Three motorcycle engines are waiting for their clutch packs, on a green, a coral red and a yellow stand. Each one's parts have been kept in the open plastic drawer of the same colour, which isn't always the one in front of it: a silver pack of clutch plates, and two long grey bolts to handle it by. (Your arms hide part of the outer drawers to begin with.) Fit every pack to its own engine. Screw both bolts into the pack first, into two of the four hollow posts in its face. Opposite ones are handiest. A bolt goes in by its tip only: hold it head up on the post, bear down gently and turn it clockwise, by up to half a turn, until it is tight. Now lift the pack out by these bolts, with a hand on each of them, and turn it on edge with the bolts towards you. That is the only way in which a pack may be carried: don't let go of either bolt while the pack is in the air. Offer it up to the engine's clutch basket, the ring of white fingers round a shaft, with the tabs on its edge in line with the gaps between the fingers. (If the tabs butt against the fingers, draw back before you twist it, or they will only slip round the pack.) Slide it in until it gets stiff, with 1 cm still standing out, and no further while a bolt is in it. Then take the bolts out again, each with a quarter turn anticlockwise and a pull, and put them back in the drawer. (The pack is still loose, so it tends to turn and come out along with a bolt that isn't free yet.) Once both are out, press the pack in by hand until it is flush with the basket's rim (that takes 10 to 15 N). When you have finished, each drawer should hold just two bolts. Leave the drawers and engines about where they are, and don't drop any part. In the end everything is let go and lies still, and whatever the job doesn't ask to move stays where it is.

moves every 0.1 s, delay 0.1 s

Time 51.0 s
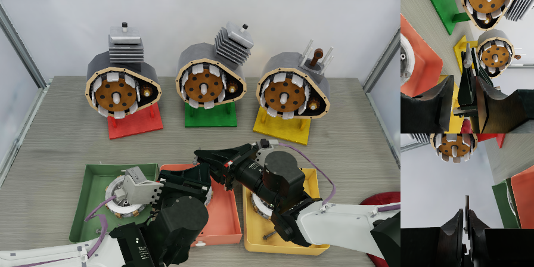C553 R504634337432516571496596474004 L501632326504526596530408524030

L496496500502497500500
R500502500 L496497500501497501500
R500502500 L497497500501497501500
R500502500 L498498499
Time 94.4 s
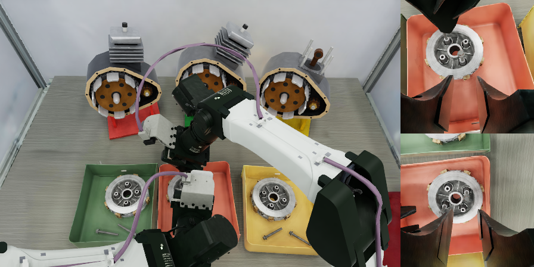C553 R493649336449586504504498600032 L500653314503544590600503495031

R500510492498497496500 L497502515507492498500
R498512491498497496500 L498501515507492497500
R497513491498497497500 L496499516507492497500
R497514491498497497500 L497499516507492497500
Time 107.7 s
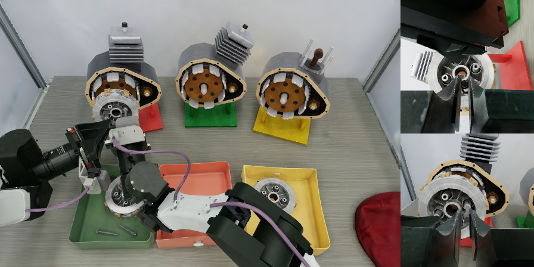C553 R458626359478466592597502524008 L449632353581505558503599486009

R500498500 L498499501
L498500501
L498500501
L498501501
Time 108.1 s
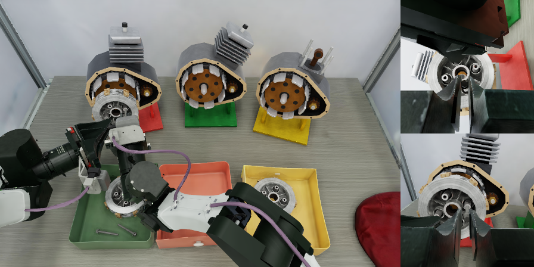C553 R458625358478466592597502524008 L449631353581505558503599487009

L498501501
R501499501501499497493 L501501502501498498492
R501500503501498495493 L504501502501498495492
R500499504501497493493 L504501503502497493492
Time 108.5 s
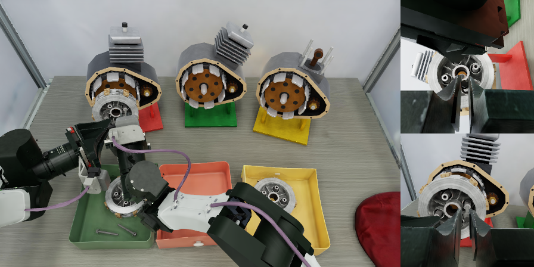C553 R459625359478466591597502524008 L449631353581504559505599486009

R498500505501497491493 L503504503502496492492
R496503504501496489493 L502507503501495491492
R496505504501495488493 L501508502500495491492
R496504504501495488493 L501507502500496491492
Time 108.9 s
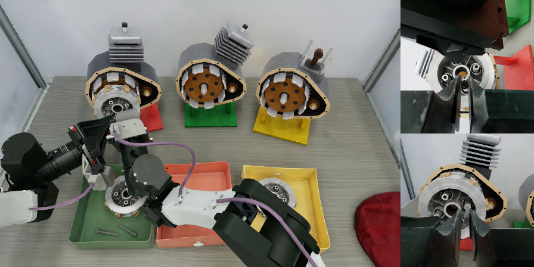C553 R459624361473468591596496527008 L451630355579497562513599489009

R495502503502495489493 L501506502501496492492
R495502503502497491493 L498506502501496494492
R495504502501498494493 L496507501500497496492
R495505500501499495493 L496507500499497498492
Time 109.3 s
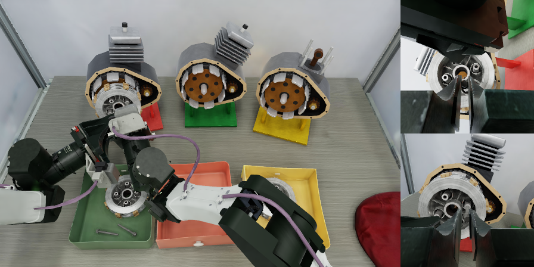C553 R459623362468469590595490530008 L451630356577492563519598490009

R495505499500499496493 L496507499
R496505499500499497493 L496507499
R496505499500499497493 L497507499
R496505499500499497493 L497507499
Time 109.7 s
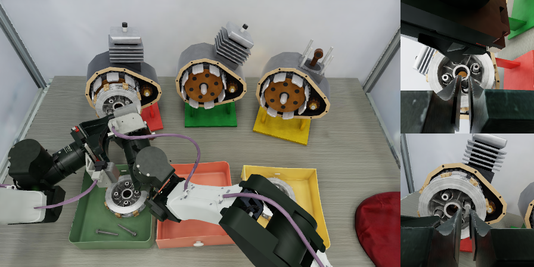C553 R459623362468469589595489530008 L451630356577492563520597489009

R496504499500499497493 L497507499
R497504499 L497507499
R498504500 L498505499
R499502500 L498504500
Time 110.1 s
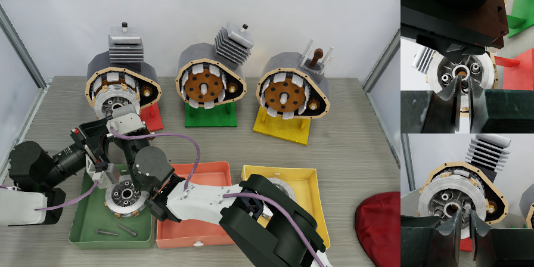C553 R458624362465470589594486532008 L451631356576491565520597489009

L499502500
hold
hold
hold
